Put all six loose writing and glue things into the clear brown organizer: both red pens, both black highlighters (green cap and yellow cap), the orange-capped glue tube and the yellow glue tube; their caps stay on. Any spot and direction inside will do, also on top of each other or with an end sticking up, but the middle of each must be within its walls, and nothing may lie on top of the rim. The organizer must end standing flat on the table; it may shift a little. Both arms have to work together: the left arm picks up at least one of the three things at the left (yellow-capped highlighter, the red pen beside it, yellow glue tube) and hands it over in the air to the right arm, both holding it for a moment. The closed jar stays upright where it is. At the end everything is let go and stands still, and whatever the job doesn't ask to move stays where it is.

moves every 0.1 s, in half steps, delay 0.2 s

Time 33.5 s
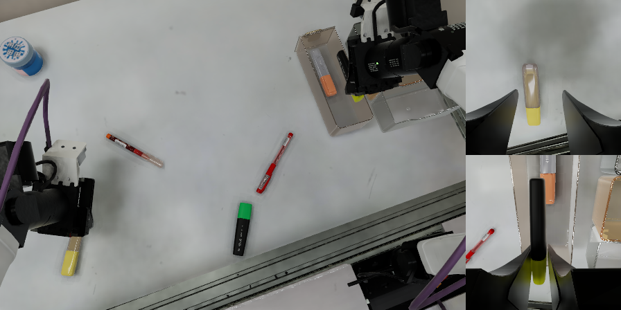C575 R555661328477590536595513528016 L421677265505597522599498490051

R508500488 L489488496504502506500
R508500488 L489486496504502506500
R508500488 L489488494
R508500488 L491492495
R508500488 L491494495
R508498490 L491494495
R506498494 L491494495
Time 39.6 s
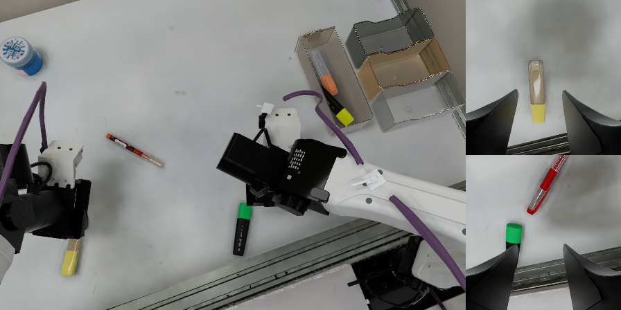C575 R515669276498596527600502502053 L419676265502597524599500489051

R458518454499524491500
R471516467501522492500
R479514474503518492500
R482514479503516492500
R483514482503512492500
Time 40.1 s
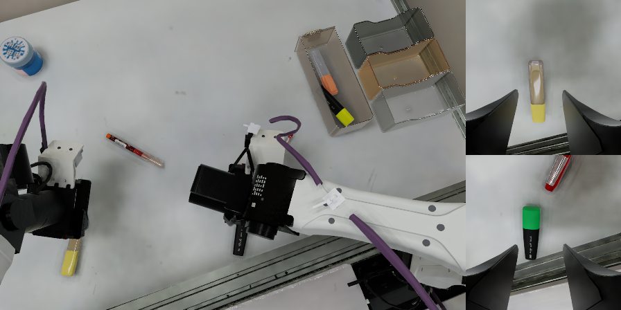C575 R507671267501597525600501491053 L419676265502597524599500489051

R484514484503510492500
R488514485503510492500
R488512485503508492500
R486514485503508492500
R487514487503506492500
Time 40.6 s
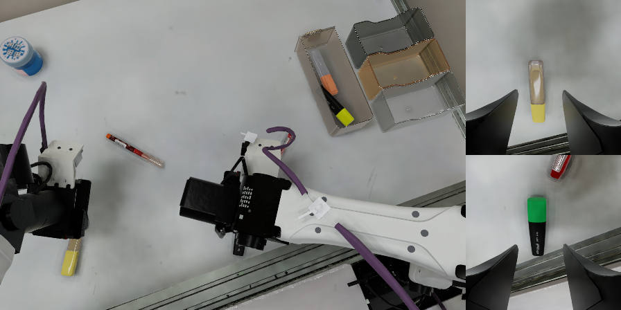C575 R504672263503597524599501486053 L419676265502597524599500489051

R492512491503506492500
R496510494503504492500
R497508497503504492500
R497508497503502492500
R497510497503502492500
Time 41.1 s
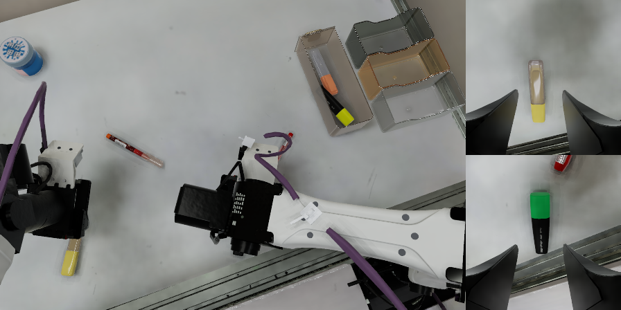C575 R503672262503597524599501483053 L419676265502597524599500489051

R499510496503502492500
R499510496503502492500
R499510496503502492500
R499510496503502491500
R499510496503502491500
R501510498503500492500
R502506501504500495500
R501504503504500495500
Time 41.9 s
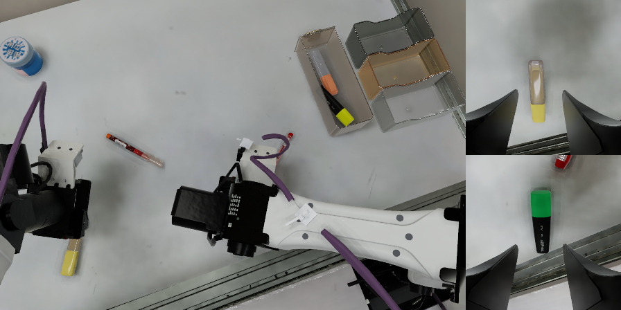C575 R502673261504597524599500483053 L419676265502597524599500489051

R501504503504500495500
R501504503504500495500
R501504503504500495500
R501504503504502495500
R501504503
R500504500
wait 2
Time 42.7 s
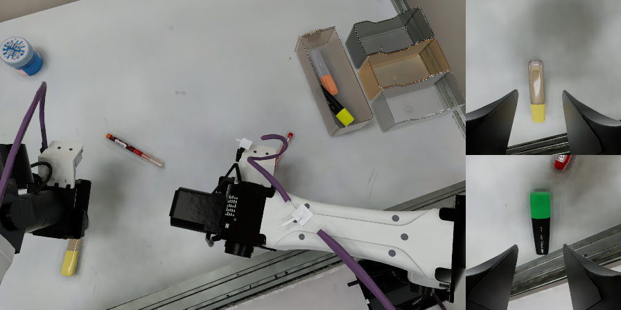C575 R502673261506597525598498483053 L419676265502597524599500489051

hold
R499524497 L494520498500498500500
R499546497501498498500 L489542496498496499500
R501558498 L489556496
R503564497 L488556504
R501556498 L493542515508500503500
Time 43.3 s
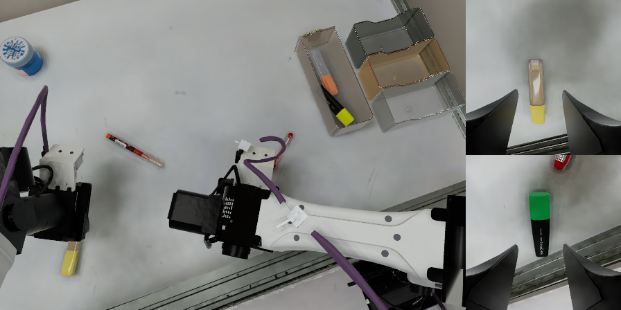C575 R503675261507597525598497483053 L418679263503598521599499490051

R496546499 L492530523512500502500
R496540501 L494524523512500502500
R500540500 L495524521509500503500
R503540499 L496526518508502503500
R503542499 L496534518508502503500
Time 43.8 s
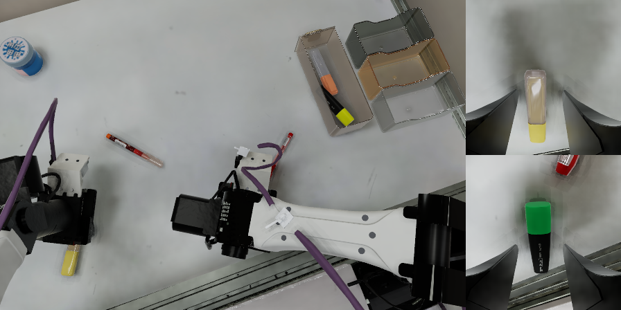C575 R503683261508597525598496483053 L418687261503598520600499491051

R503526499 L496528518508502503500
R503514499 L496522518508502503500
R503514499500498500460 L496522518508502503460
R503514499500498500460 L496522518508502503460
R504514499500498500460 L501520517507502498460
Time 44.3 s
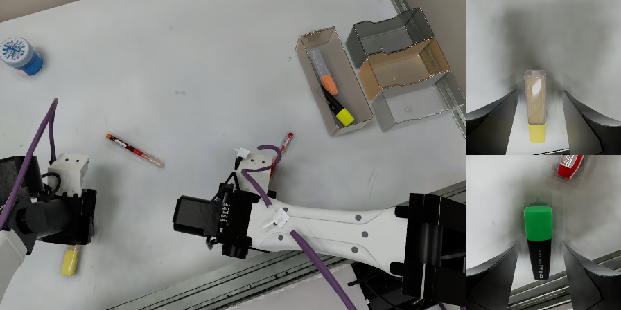C575 R503685261508597525598497483048 L417687262502598520600499491046

R504514499500498500476 L499522515506502500479
R504514499500498500476 L499522515506502500480
R504514499500498500476 L499522515506502500480
R504514499 L499522515506502500490
R504514499 L499522515
R504484499 L499490515505502497490
R504452499 L501458515506502496490
R512412508500496500490 L514416526506498481490
R514374520500492500490 L527374539509494467490
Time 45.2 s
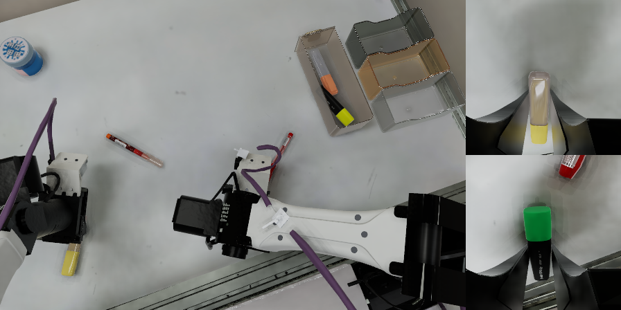C575 R503685261508597525598496483025 L417687262502598521600500492022

R535380541500490500490 L547374562513492462490
R554406558501486496490 L566400562511490461490
R575440572501486492490 L583432553505490460490
R563468551499486489490 L571460534500492468490
R557476549499484491490 L573470546500492468490
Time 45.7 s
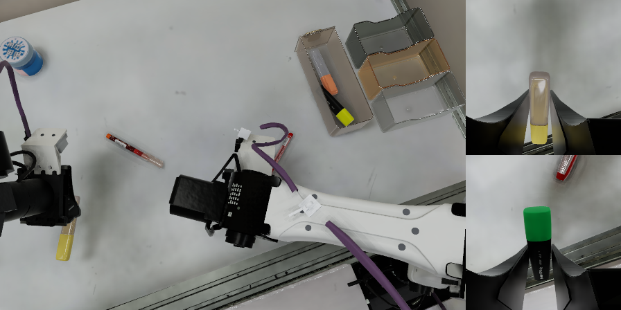C575 R504669266505596526599498486025 L421671270515595526599485496022

R558480553500482494490 L574470556505492468490
R562480565500480494490 L582466576508490465490
R556482555501484496490 L569468565510492472490
R554484554501482496490 L568468569510492472490
R556488553499480496490 L570464574512490470490
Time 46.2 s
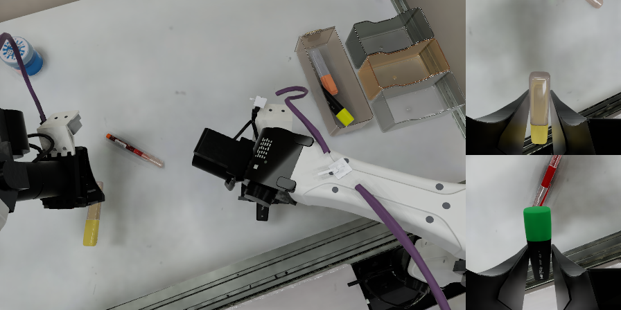C575 R513665278509596526599493491025 L433670277530592524595468501022

R563488563499480496490 L580462588513490467490
R554488554501486498490 L567466575514492471490
R550488553500484500490 L569464576515492469490
R547486554500480500490 L573460579515490469490
R552486566502480501490 L581456591516490465490
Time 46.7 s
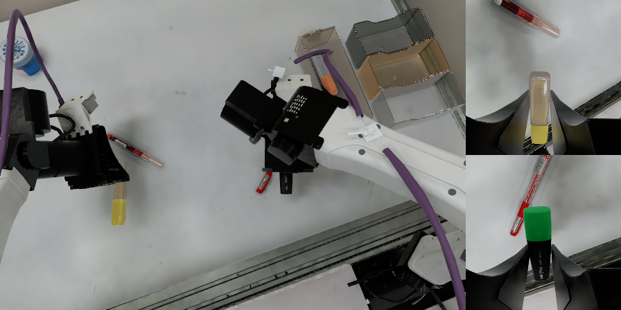C575 R524663290512596525599488497025 L445669286543586526588454507022

R540486556501484503490 L571460579516494472490
R535484558503482505490 L573458577515494469490
R532480561503480505490 L573456579515492467490
R536478575504478506490 L583452591517492463490
R526478566506482508490 L571456577517494470490
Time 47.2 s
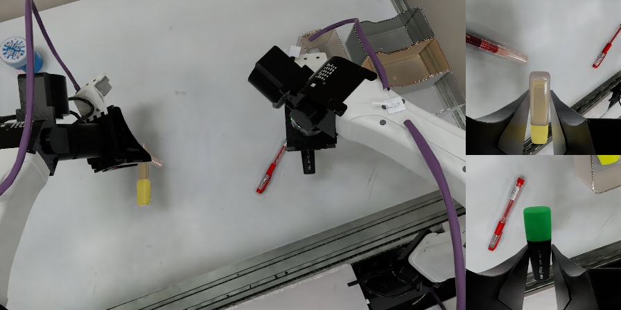C575 R534662299515596524598483504025 L456668297553579531580442512022

R526484568504482506490 L573454577517494468490
R526488566503480505490 L574450580518494466490
R533488579503480505490 L583446591519492462490
R526492566503484505490 L573448577517496468490
R528498568503482503490 L576448576517496468490
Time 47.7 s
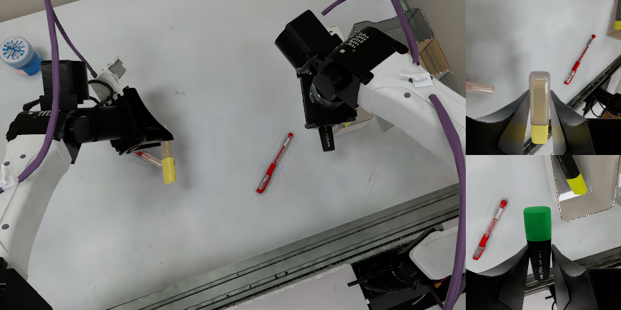C575 R542659310515596526598482510025 L466667306561571535571431516022

R527500570503480503490 L577444579518494466490
R533502583503478503490 L586442588519494462490
R526502572504484506490 L575446572519496468490
R521504562504486506490 L579446567519496468490
R509504547506486508490 L576444562519496468490
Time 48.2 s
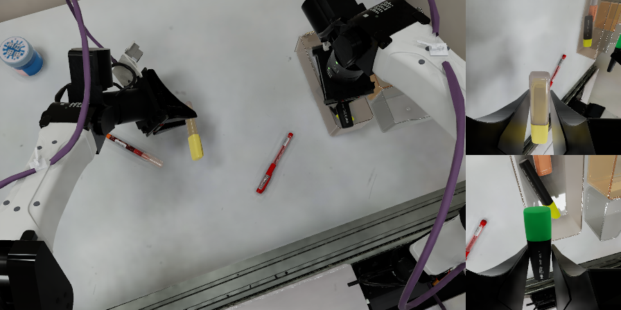C575 R551659322516596525597480516025 L478666317569560540558421519022

R504504546506486508490 L576444562521496469490
R502504543506488508490 L574450556520498471490
R505504542508492509490 L562448548519500475490
R499502534508492509490 L554444541520500477490
R493500527508494509490 L547442537522500480490
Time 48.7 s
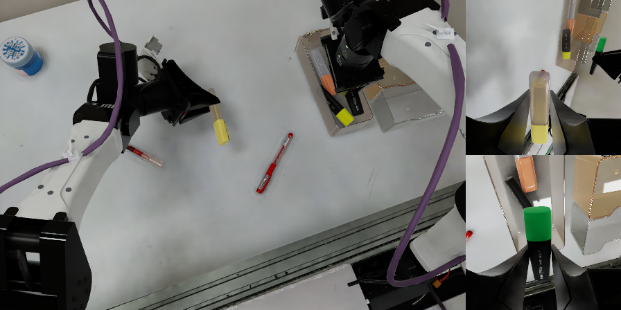C575 R555660327516596525595479521025 L489667324574551544546414522022

R490498524508494509490 L544444532521502482490
R490500522506496508490 L544450527520502484490
R490498522506496508490 L540458524518502485490
R491498520506498508490 L539460522517502487490
R491498520508498509490 L537462521517502487490
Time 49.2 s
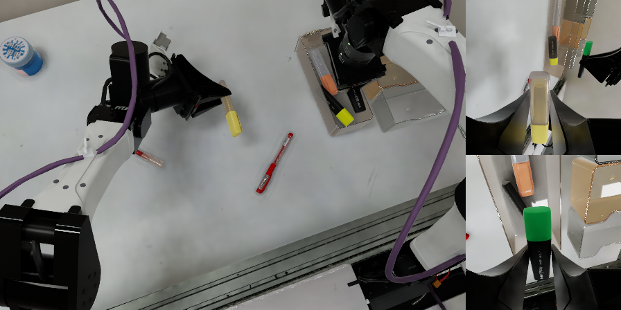C575 R556660329515596525595479523025 L494665328576544547539410521022

R492498518506498508490 L532462519516502489490
R492498518506498508490 L527464515516504491490
R492498518506498508490 L521464513515504494490
R492498518508498509490 L519464513516504495490
R492498518506498508490 L519464513516504495490
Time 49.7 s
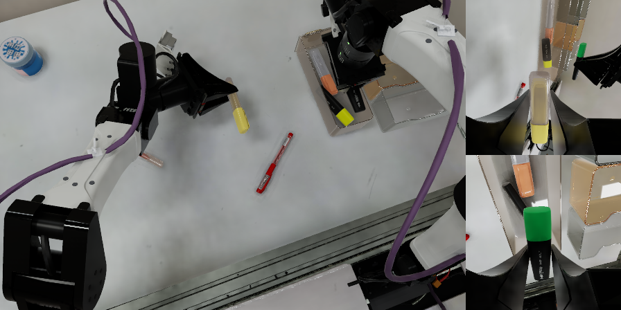C575 R556660329515596525595479523025 L497665329578540548535409521022

R492498518506498508490 L519464513516504495490
R493498515506498508490 L519464513516504495490
R495498515506498508490 L518464510515504494490
R495498515504498508490 L518466510514504496490
R496498513504498506490 L518466510514504496490
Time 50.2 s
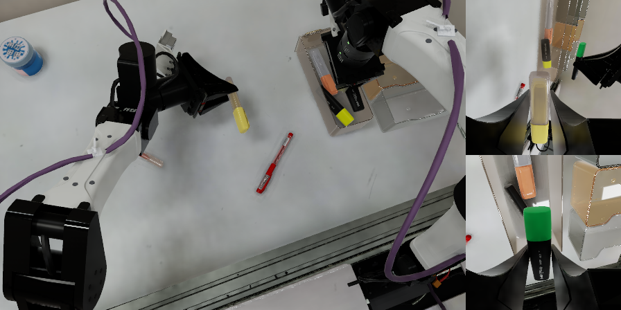C575 R555660329514596526595480523025 L497665329578540549535408520022

R496498513504498506490 L518466510514504496490
R496498513504498506490 L518466510514504496490
R496498513504498506490 L518466510514504496490
R496498513504498506490 L518466510514504496490
R496498513504498506490 L518466510514504496490
R496498513504498506490 L518466510514504496490
R496498511504498506490 L518466510514504496490
R497498509 L513470511514504496490
R498498506 L506478508509502497490
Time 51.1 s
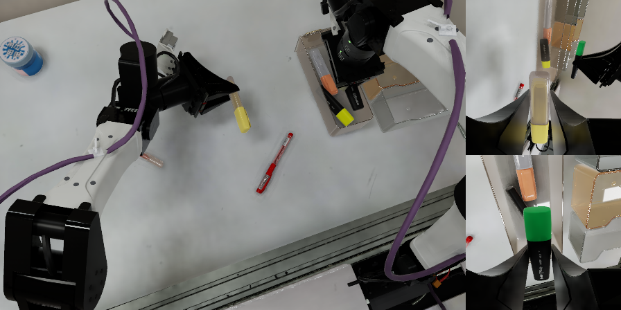C575 R555661330513596527595481523025 L498664330578539549534408519021

L501490504
hold
hold
hold
R502526507501500496490
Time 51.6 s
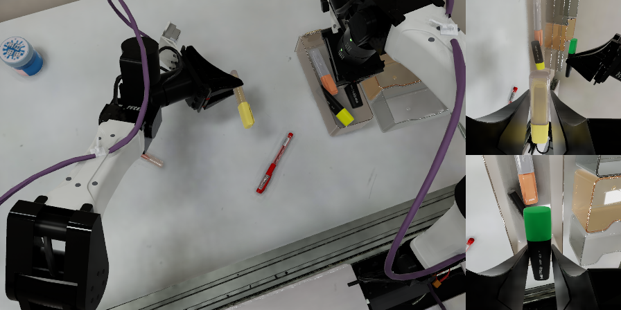C575 R555661331511595528596482523025 L500661331579536550534407513021

R505556516503500492490
R506556515501500492490
R515582507497500489490
R520590503499500491490
R521574501501500492490
R518562502501502492490
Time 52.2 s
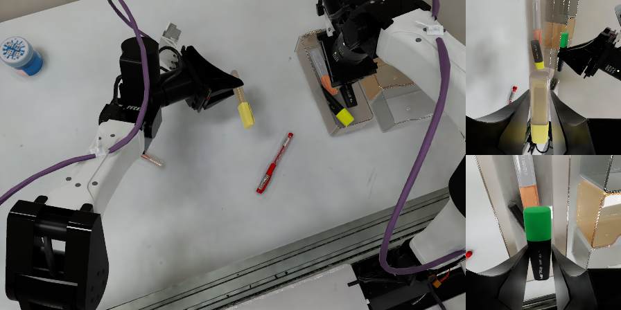C575 R554669334512595529595481524025 L500661331579535549533407513021

R514548509502502494490
R511536504502500494490
R513530498500500494490
R513522492498500493514
R511518491498502493509
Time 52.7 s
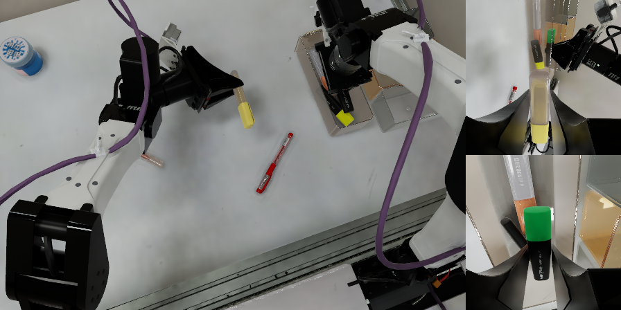C575 R556676335512595530595481524025 L500661331579535549533407513021

R512516489496502492508
R513518487496502492500
R513518487496502492500
R513518487496502492500
R513518485494502492500
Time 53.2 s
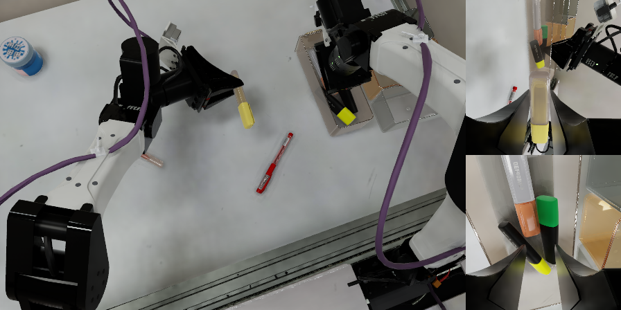C575 R555676336512594531595480524033 L500661331579535549533407513021

R510486484494502492500
R506454483494502494500
R487414477495502503500
R469380473496502513500
R449392458496502524516
R431410441494502532516
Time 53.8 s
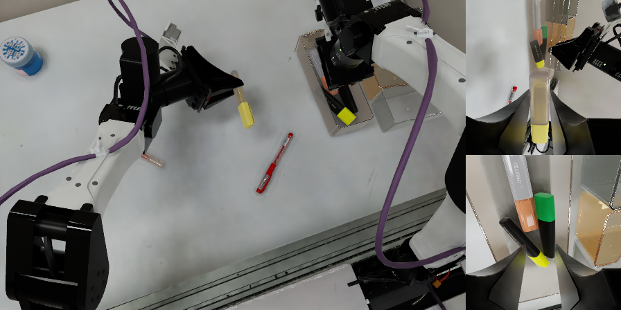C575 R555671336511594531595481524033 L500661331579535549533407513021

R420436431493500534512
R409456431490500537500
R405462437492502537500
R406462441493502540500
R404462440495502540500
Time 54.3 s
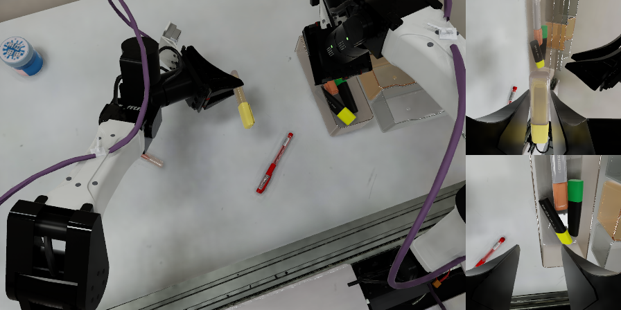C575 R543658331495595530597498524049 L500661331579535549533407513021

R403462442496504543500
R403468444497504541500
R402474446497504541500
R408480452497502539500
R417482457498502537500
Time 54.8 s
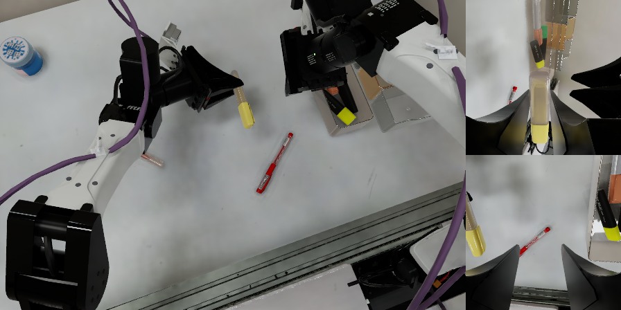C575 R527653323474592529595519524049 L500661331579535549533407513021

R429482466497504533500
R444482473500504525500
R453486478501502522500
R460494476500502519500
R466496476499500516500
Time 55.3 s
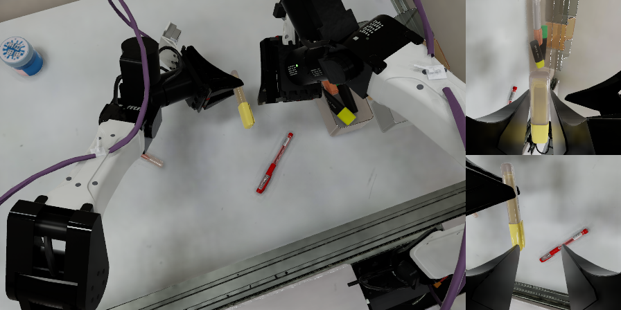C575 R514653318460587529591534523049 L500661331579535549533407513021

R468496477499500515500
R469494479501500515500
R469494479502500513500
R472494478500500513500
R473492480500500513500
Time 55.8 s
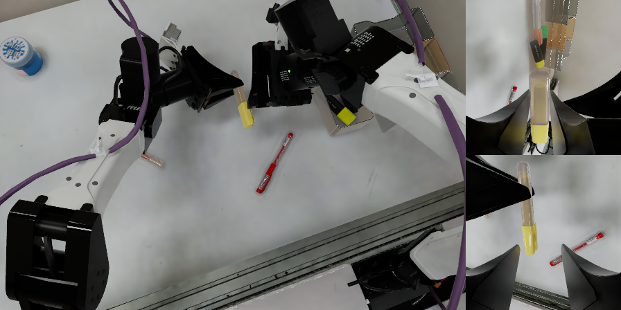C575 R509654316455584529589540522049 L500661331579535549533407513021

R480492483501500511500
R487492483499500508500
R489490484500498506500
R489490484500498506500
R491490484500498506500
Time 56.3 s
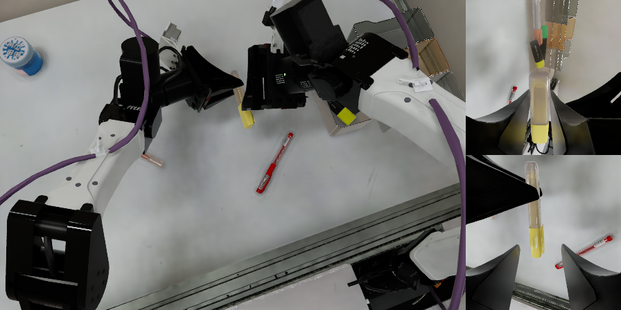C575 R507654316453583529588543521049 L500661331579535549533407513021

R491490484500498506500
R491490484
R491490484
R491490484
R492492485
R496494488
R497500495
hold
R501504498
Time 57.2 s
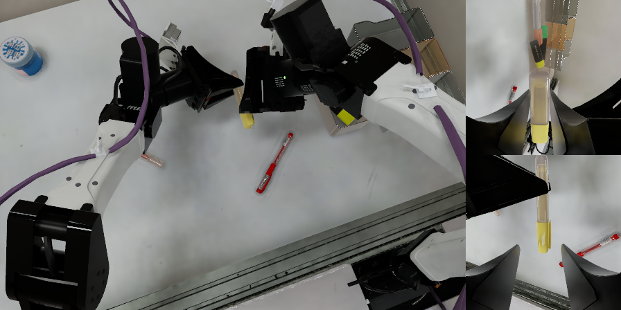C575 R506653314450582529586545522049 L500661331579535549533407513021

R501504498
R501504498
R501504498
R501504498
R501504498
R501504498
R501504498
R501504498
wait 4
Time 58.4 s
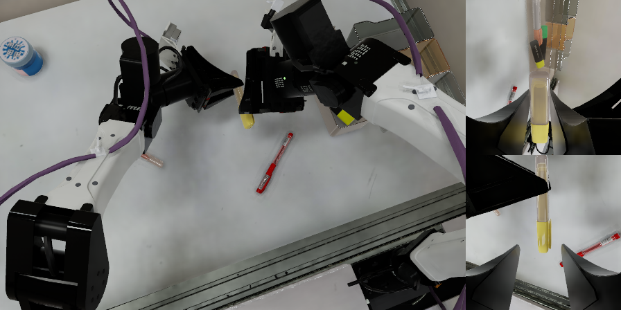C575 R506653313450582528586545522049 L500661331579535549533407513021

R490520509
R477538518
R466554525
R461570527
R466568525
R473556523
R484534518
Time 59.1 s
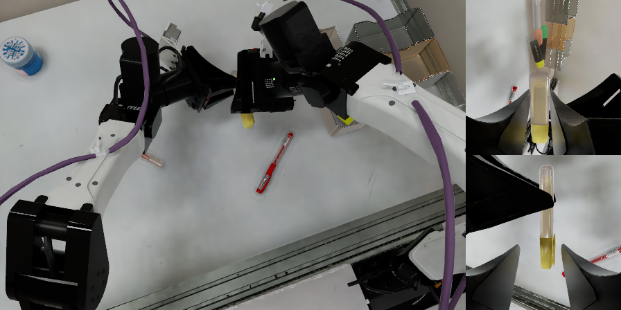C575 R501660316449581528586546523049 L500661331579535549533407513021

R491524514
R496518511501502496460
R499520508499502496460
R500520506499502496462
R491512501498498499482 L506502500
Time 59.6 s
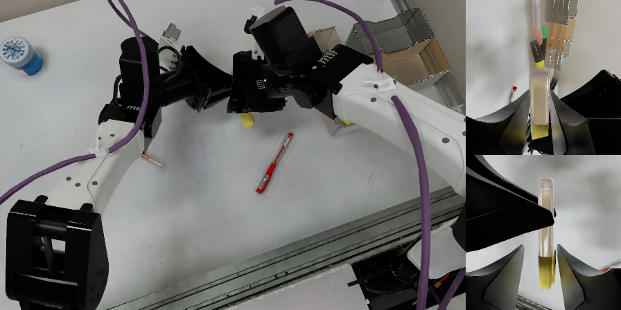C575 R500662318450581530586545523029 L499661331580535549533407514022

R491512501498498499482 L506502500
R491512501498498499482 L506502500
R491512501 L506502500
R491512501 L506502500
R491512501 L506502500
R492510499 L507500498
R494506500 L507496498502500501518
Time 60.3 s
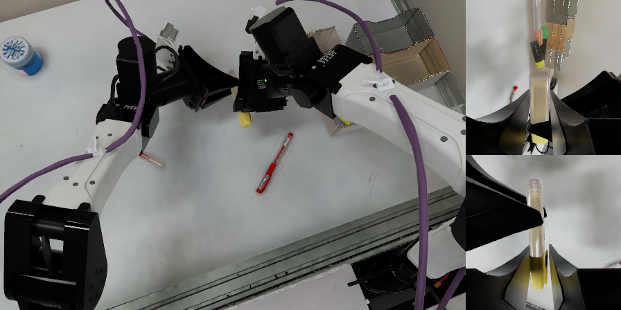C575 R500663318451582530587544522019 L498661331579535550533407514022

R494500500 L507488498503502499518
R494498500 L507486498503502497517
R497494503 L500488500
R502492507 L491486503
R502492507 L491486503
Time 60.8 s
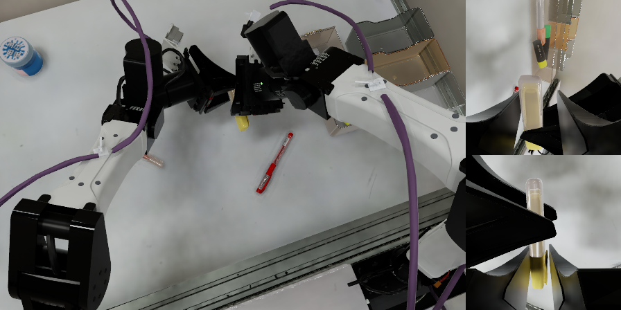C575 R499665317451582528587544523019 L500662330579537549534407515038

R502492507 L491488503
R527486520503500497490 L470480490502498501500
R552480534504498493490 L446472478499496504500
R575478546506494487490 L430470470492490510500
R594478553508492482490 L422468461487488519500
R602482549510488476490 L417464466488484523500
R603486545509486473490 L417482466482482528500
R605488539510484472490 L417502464477480530500
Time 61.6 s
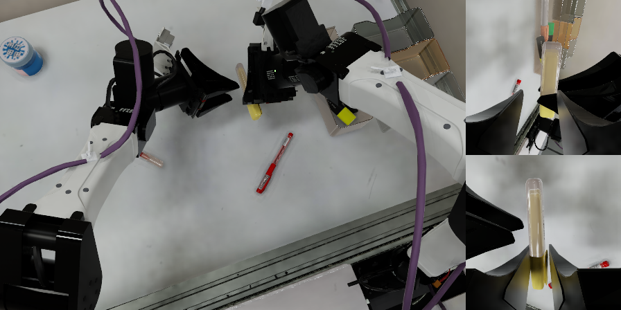C575 R508663325453583530588540526019 L494659328575542550538410520039

R605492539508484471490 L418518462473480531500
R607496538506484470490 L415522463473480531500
R608498536506484468490 L413514464475480532500
R608498536506486468490 L413504469477480530500
R609500534506486468490 L413496471481482532500
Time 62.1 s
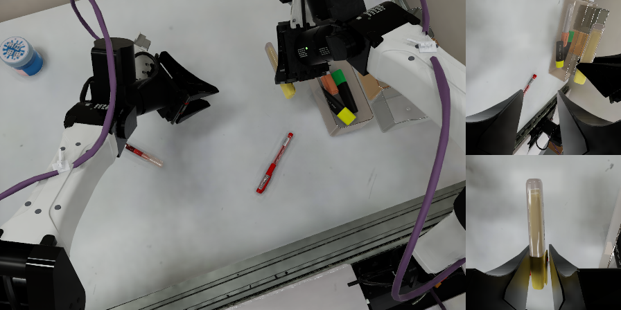C575 R522660333460586532589529534019 L485661324563559551547419535039

R610502537506486468490 L413488475483482530500
R610504537506486470490 L415484476483482530500
R603512533503486472490 L406488471480478533500
R595516530503486473490 L397490467477476539500
R570514517501490479490 L388494462471474541500
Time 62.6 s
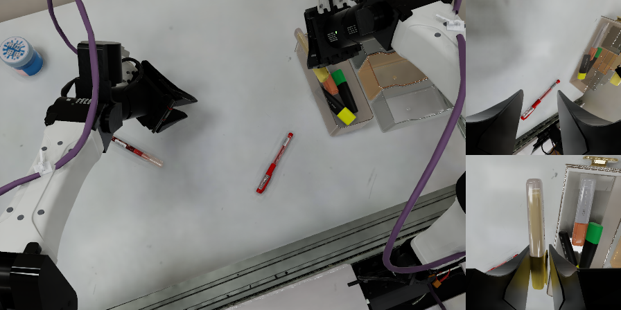C575 R539660342469589534590516541019 L473666321546575547555434551039

R547506505499492483490 L382496461471472543500
R530498498499496489490 L381502458468472544500
R525494496499498491490 L381514452464472543500
R525494496498500493490 L382524448460472544500
R523494495498500493490 L385538447458472543500
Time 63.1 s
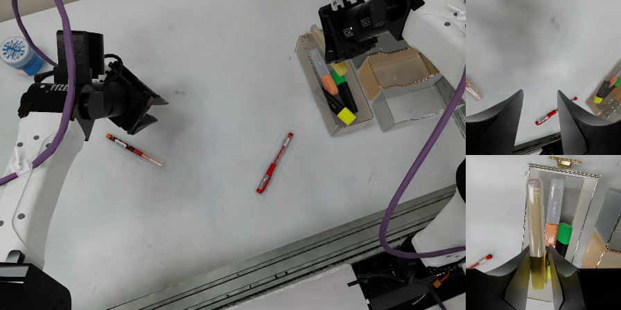C575 R547662346474590535589509545019 L457666318521588542559454566039

R523494495498500493490 L409546450461478533500
R521494494498500493490 L419550447463478530500
R521494494498500493490 L425544452466478526500
R521494494498502493490 L427534459470478526500
R523494495498502493490 L434528465474480521500
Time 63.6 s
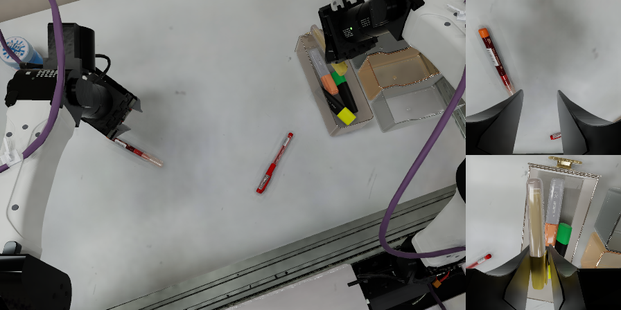C575 R547662346474590535588508546019 L444669314499595530558476578039

R523494495498502493490 L439528463475482519500
R523494495498502493490 L445526463478484516500
R523494495498502493490 L451524464478484514500
R523494495498502493490 L452524467480486514500
R519494494497502495490 L453522470480486514500
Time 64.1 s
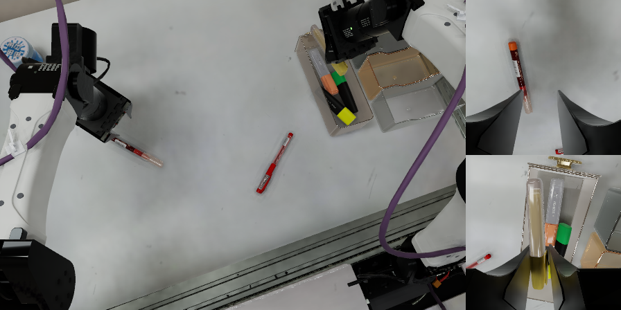C575 R547662346474590535588508546019 L438673312487597521554489583039

R514494496 L454524468481486513500
R511492499 L456520468481486513500
R506492500 L460516468482488509500
R504494499 L465512471485490508500
R504494499 L467510472485490506500
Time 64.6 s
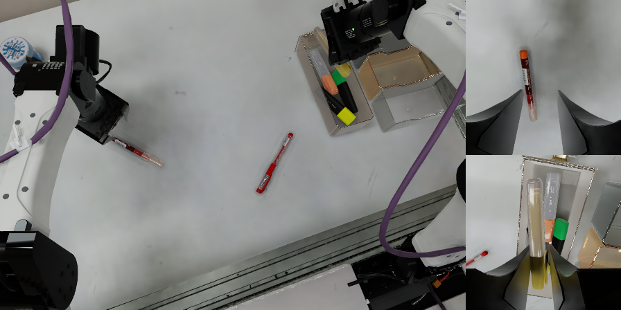C575 R549662345476591533589507546019 L434675311481597516551495586039

R504494499 L469508473487492506500
R504494499 L469508473488492504500
R504494499 L470510471488492504500
R504494499 L472510471488492504500
R504494499 L472510471488492504500
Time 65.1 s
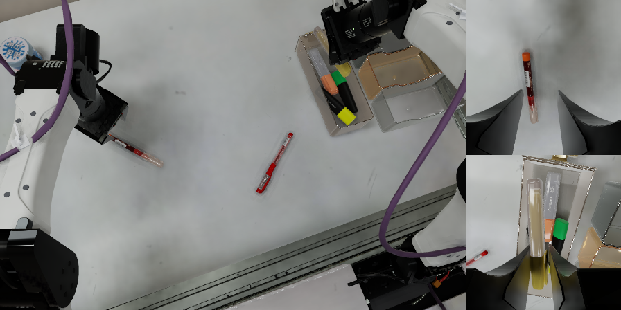C575 R549662345476591533589507546019 L434676311480597516550496586039

R504494501 L472510471488492504500
R502494501 L472510471488492504500
R499494502 L472510471488494504500
R497494501 L475510473488494504500
R497494501 L483510475489496503500
R497494501 L492508478489498501500
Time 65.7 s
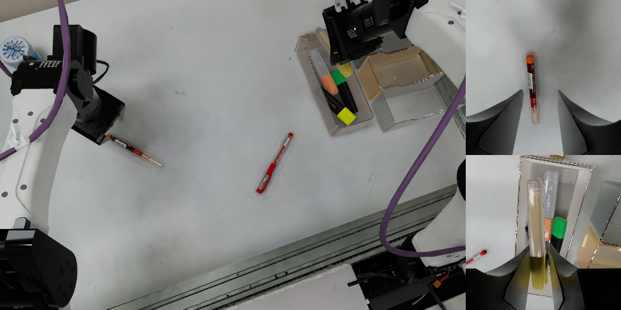C575 R549662345476591533589507545019 L432676311479597515549497587039

R497494501 L496508482491498501500
R497494501 L495508484491498501500
R497494501 L494508485494498500500
R498496499 L494508485494500500500
R498496499 L496508488494500500500
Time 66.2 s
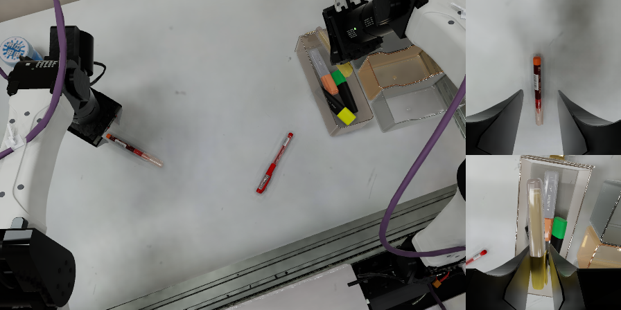C575 R549662345476591533589507545019 L431676310478597513548499588039

L496508488494500500500
L496508488494500500500
L496508488494500500500
L496508488494500500500
L496508488
L495508490
L496506492
L498506493
L500504494
